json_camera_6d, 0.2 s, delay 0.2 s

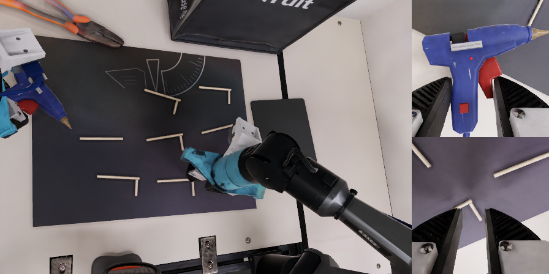R -6 86 742, -42 22 88, 84 46 29, 24. L -315 -56 605, -4 19 98, 54 83 -14, 45. Camera 720, 43 -19 -88
{"right": {"position": [-0.006, 0.086, 0.742], "rotation": [0.343, -0.861, 0.375, 0.840, 0.460, 0.287], "gripper": 0.024}, "left": {"position": [-0.315, -0.056, 0.605], "rotation": [0.842, -0.523, 0.137, 0.538, 0.832, -0.135], "gripper": 0.045}}

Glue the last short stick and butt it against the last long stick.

{"right": {"position": [0.055, 0.083, 0.771], "rotation": [0.532, -0.725, 0.437, 0.732, 0.653, 0.192], "gripper": 0.024}, "left": {"position": [-0.315, -0.056, 0.605], "rotation": [0.842, -0.523, 0.136, 0.539, 0.832, -0.135], "gripper": 0.000}}
